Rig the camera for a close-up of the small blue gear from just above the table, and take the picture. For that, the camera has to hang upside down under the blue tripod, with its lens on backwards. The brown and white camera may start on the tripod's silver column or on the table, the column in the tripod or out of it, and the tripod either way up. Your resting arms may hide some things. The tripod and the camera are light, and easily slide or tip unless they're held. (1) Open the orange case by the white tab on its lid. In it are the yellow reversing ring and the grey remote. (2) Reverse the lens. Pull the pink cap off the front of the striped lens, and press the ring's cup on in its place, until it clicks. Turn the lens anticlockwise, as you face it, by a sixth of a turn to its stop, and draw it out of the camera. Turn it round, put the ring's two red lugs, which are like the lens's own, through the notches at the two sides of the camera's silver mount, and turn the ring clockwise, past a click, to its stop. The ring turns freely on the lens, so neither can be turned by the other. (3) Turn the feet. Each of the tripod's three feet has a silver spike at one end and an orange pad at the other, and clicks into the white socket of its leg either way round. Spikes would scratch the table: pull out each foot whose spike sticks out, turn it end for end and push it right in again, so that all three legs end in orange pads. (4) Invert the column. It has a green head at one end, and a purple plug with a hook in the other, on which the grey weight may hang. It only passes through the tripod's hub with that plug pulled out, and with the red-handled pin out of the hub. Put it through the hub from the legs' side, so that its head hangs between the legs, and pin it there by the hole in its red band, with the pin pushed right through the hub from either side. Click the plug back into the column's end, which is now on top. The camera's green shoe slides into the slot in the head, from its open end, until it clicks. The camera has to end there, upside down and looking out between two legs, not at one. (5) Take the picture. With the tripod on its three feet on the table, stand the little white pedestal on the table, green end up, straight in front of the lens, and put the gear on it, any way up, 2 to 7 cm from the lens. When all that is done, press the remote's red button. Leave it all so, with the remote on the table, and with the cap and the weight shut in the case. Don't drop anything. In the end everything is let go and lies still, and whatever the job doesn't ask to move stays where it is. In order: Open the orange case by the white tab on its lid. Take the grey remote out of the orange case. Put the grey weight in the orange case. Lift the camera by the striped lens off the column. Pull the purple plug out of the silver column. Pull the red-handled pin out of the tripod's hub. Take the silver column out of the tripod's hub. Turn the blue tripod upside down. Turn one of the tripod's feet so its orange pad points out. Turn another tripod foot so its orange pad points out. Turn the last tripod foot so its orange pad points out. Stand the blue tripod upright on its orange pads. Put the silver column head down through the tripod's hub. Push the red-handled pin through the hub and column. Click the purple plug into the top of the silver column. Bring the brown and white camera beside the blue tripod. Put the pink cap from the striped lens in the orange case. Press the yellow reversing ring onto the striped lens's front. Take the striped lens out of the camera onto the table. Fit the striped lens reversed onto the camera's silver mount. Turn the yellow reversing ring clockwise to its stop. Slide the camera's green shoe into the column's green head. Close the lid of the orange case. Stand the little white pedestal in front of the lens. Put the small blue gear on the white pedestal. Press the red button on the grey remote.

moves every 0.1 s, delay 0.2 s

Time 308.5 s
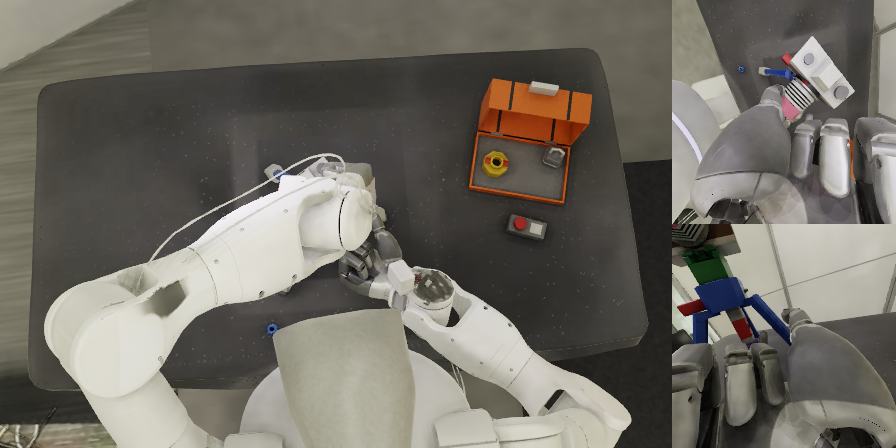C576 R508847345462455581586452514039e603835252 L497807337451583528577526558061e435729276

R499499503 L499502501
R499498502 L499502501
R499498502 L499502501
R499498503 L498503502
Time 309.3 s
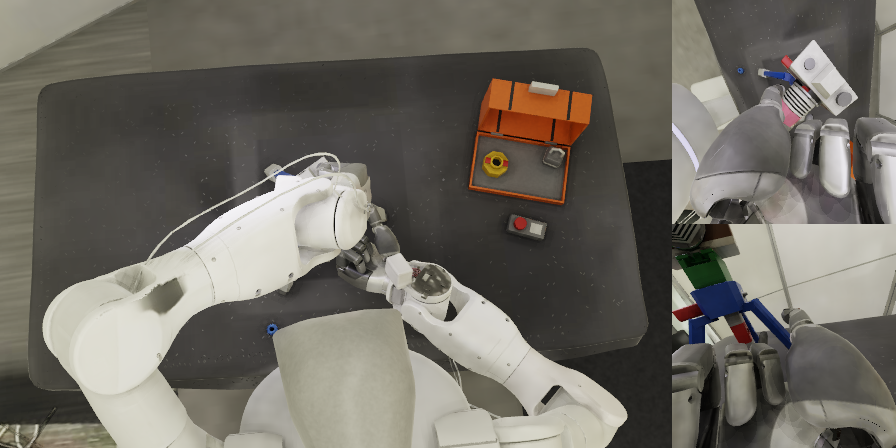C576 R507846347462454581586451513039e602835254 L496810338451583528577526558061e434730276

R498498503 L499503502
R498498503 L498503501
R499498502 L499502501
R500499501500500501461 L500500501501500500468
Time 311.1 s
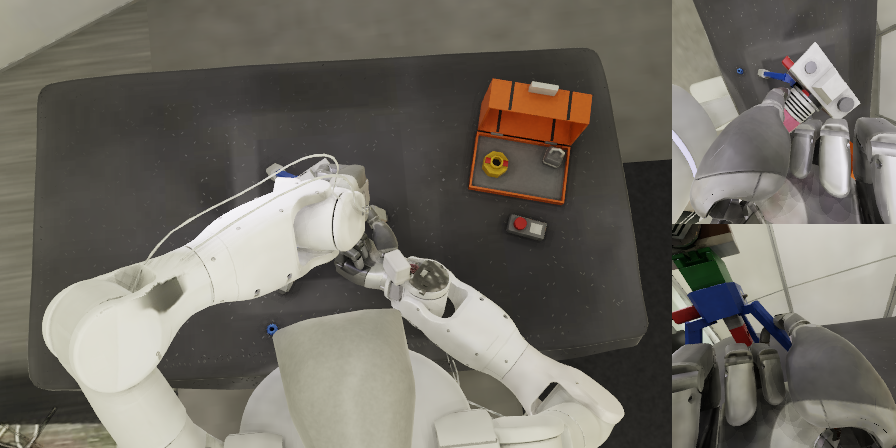C576 R506845349462454580586451513014e601836255 L496811337451583528577526558043e434730277

L505500494
L505500494
L504500495
L504499495
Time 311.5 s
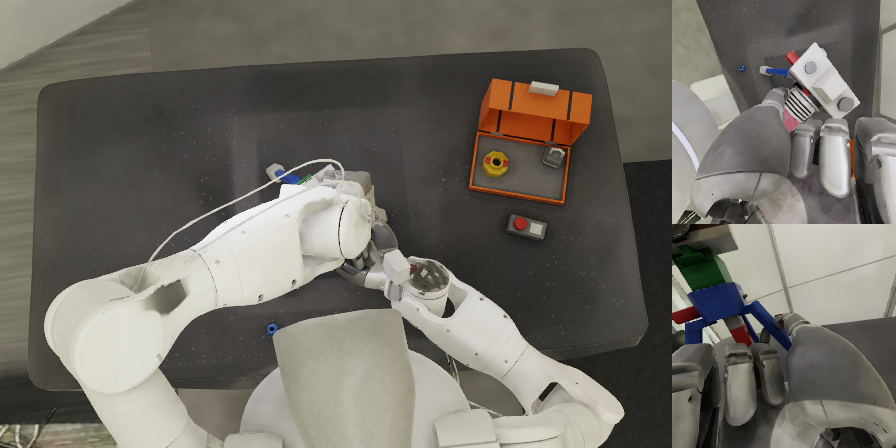C576 R506845349462454580586451513014e601836255 L498811335451583528577526558043e435730277

L504499495
L503500496
L503500497
L503500497
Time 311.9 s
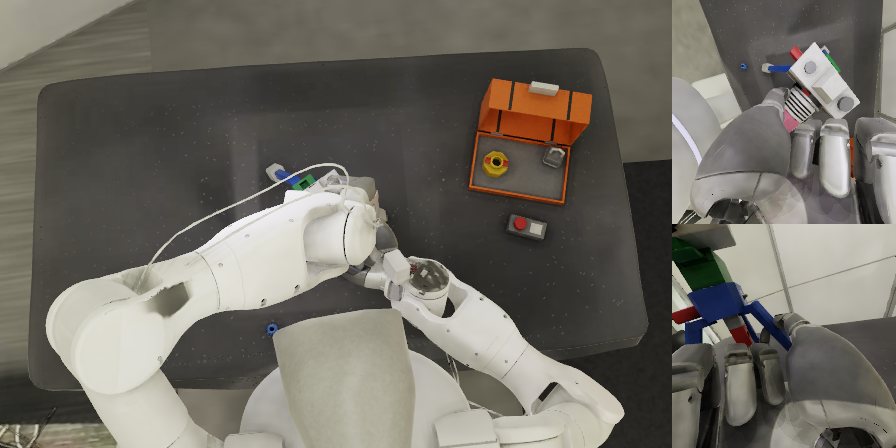C576 R506845349462454580586451513014e601836255 L499811333451583528577526558043e435729276

L503500497
L503500497
L502500497
L502500497
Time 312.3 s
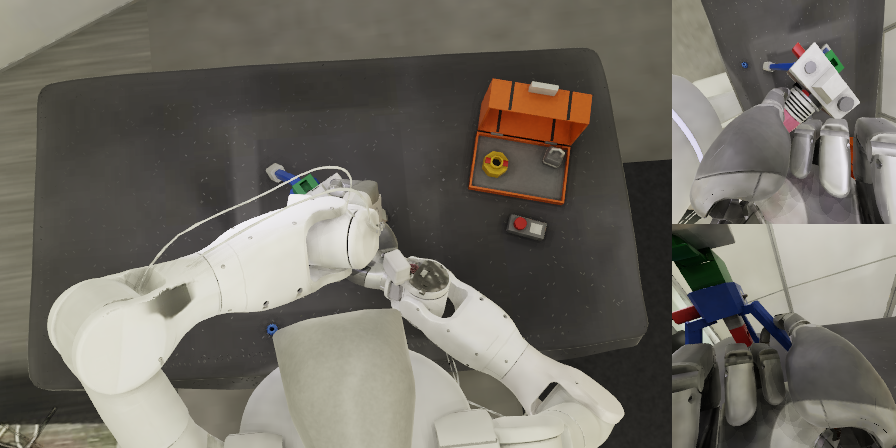C576 R506845349462454580586451513014e601836255 L500811332451583528577526558043e436729277

L502499497
L503499497
L503500498
L502500498
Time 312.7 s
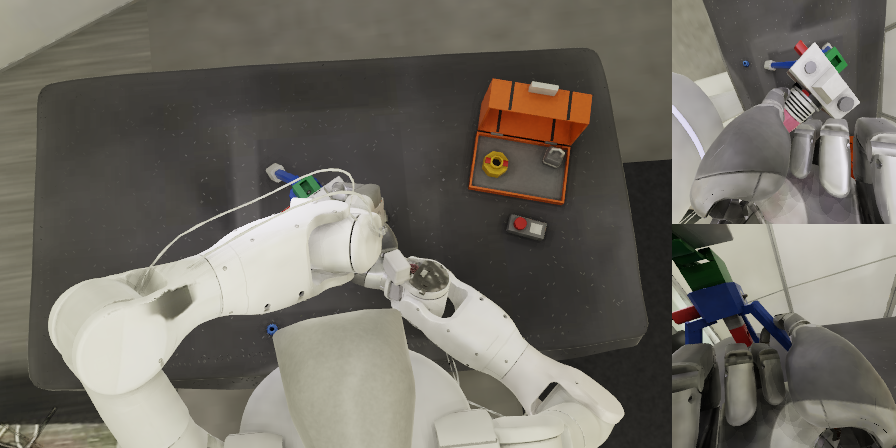C576 R506845349462454580586451513014e601836255 L501811330451583528577526558043e436729276

L502500497
L502500497
L502500498
hold
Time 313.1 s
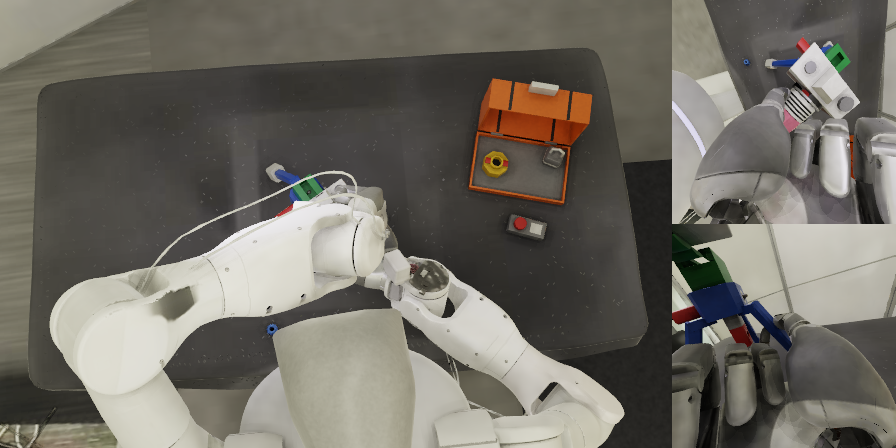C576 R506845349462454580586451513014e601836255 L502811329451583528577526558043e436729276

hold
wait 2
R500500500500500500526
R500500500500500500526
R501500500500500500519
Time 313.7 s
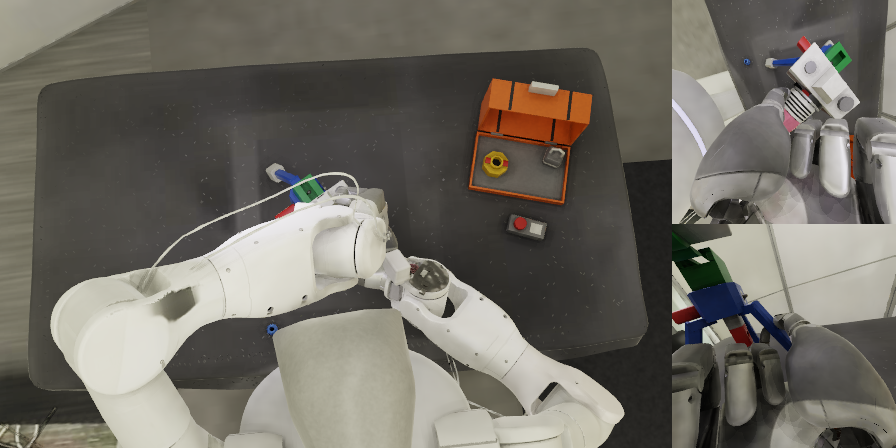C576 R506845349462454580586452513016e601836255 L502811329451583528577526558043e437729277

hold
hold
hold
hold
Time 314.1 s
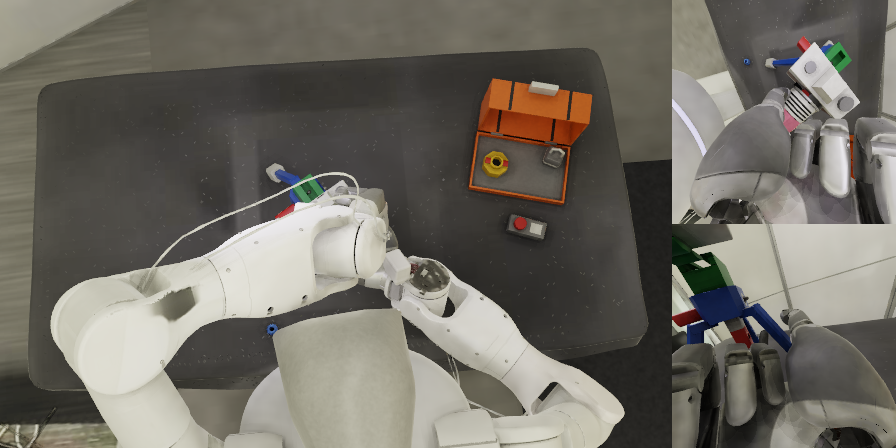C576 R506845349462454580587452513034e601836255 L502811329451583528577526558043e436729277

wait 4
R502503496 L506498501499500496490
R504505492 L511497503498499492490
R504505490 L513498503497499490490
R504505491 L512498503497499491490
R504505491 L513497503497499491490
R504505490 L514497503497499490490
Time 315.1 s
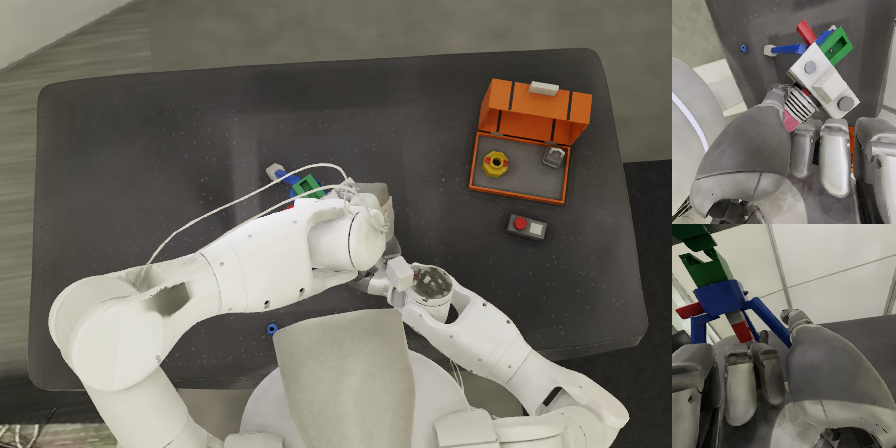C576 R508847345462454580587452513035e603835252 L507810330461589524579518559043e434731278

R505505490 L513498503497499490490
R505505490 L512498503497499491490
R502503494 L512498503497499491490
L513497503497498491490
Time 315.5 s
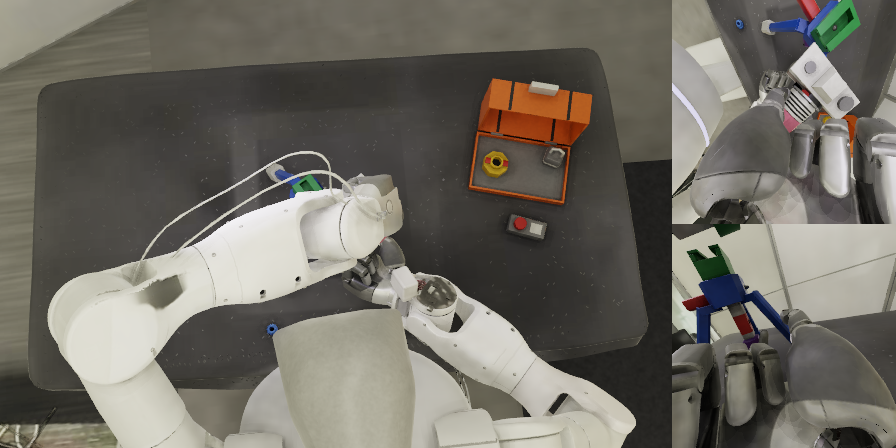C576 R510849341462454580587452513035e605834250 L513809331474594520580510559043e433734280

L514497504497498491490
L513497503497499491490
L512498503497499490490
L513497504497499490490
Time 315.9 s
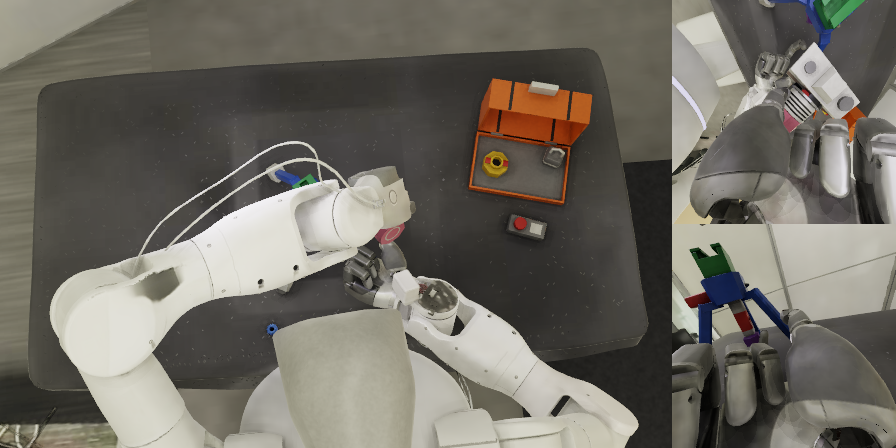C576 R510850341462454580586452513035e605834250 L518808333486598515579502561043e432737282

L513497504497499490490
L511498503497499491490
L508498507497498490490
L507497511497497487490
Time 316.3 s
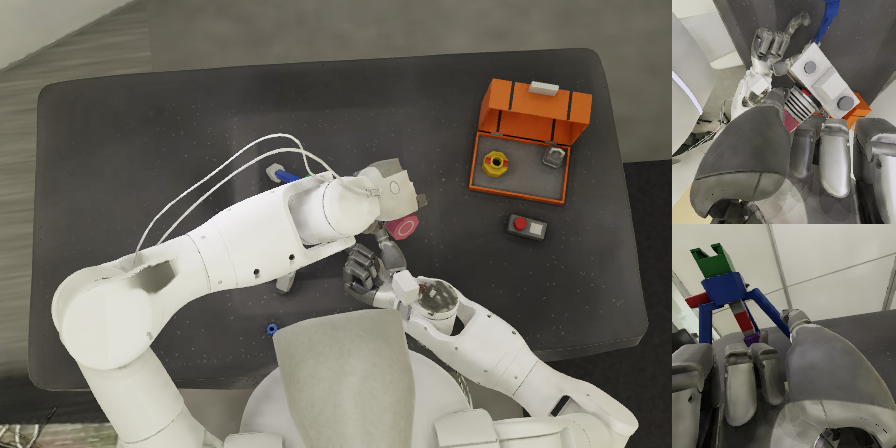C576 R510850341462454580586452513035e605834250 L523807334500599511578494563043e430741284

L505498509497497488490
L501499509497497490490
L498498512497496490490
L496498513497496489490
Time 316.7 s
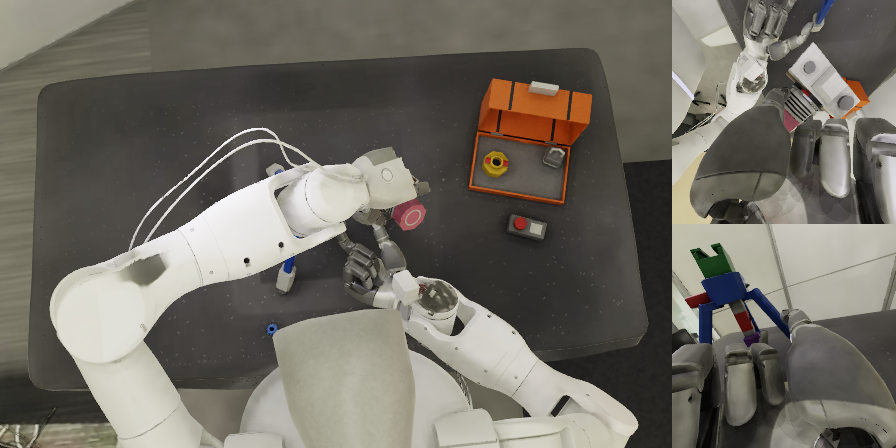C576 R510850341462454580586452513035e605834250 L525806339515599507573484567043e427746285

L497499509498498492490
L497500509498498493490
L497499511498497491490
L495499513498496490490
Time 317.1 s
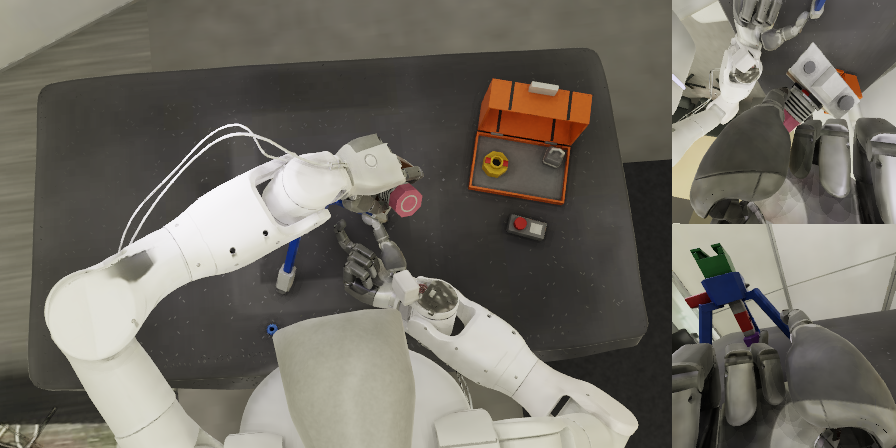C576 R510850341462454580586452513035e605834250 L524805343527596505567477570043e423751285

L496499511498497491490
L496499510498497491490
L496498511498497491490
L495498513498496490490
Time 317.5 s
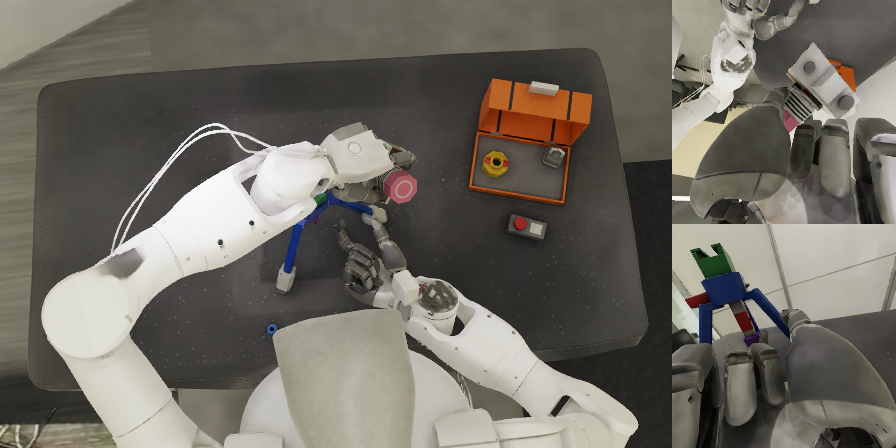C576 R510849341462454580586452513035e605834250 L522805348540592504560471575043e421755286

L496499511498497491490
L494501509498497493490
L492501509498497493490
L491502510498497492490
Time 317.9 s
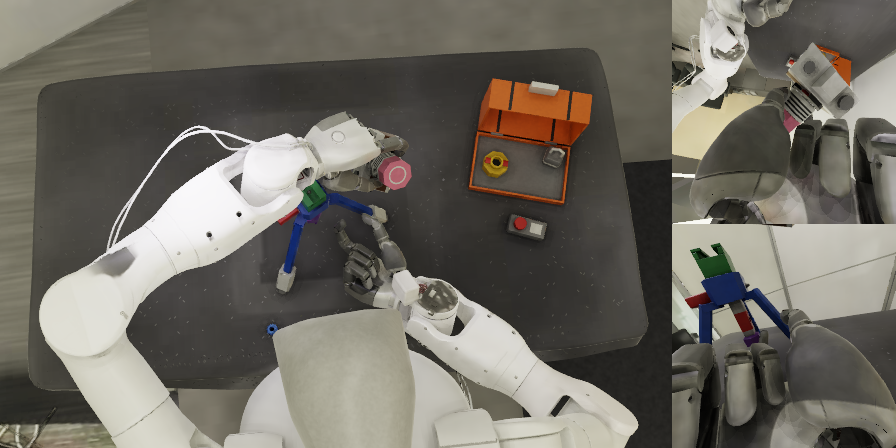C576 R510849341462454580586452513035e605834250 L520805353550586504552466579043e418760286

L491502510498497492490
L494501508498498495490
L493502506498498496490
L491504506498498496490
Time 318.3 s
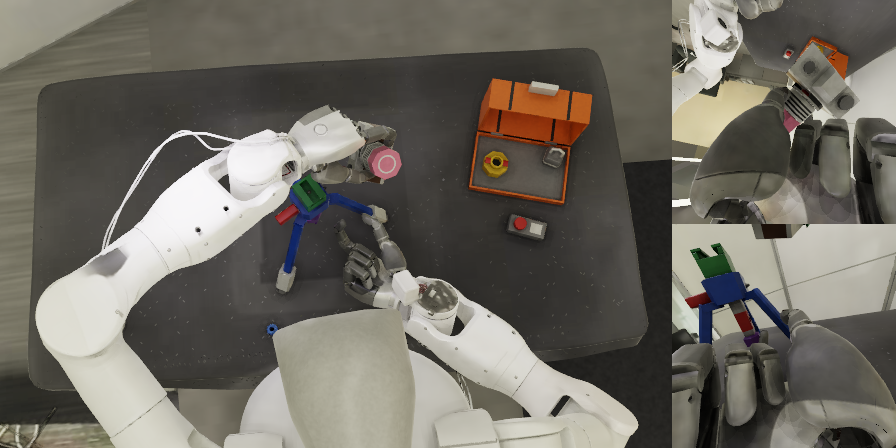C576 R510849341462454580586452513035e605834250 L516806357558581504545464582043e416764285

L488505507498497496490
L489504506498497496490
L489504506497498496490
L489505507497498495490
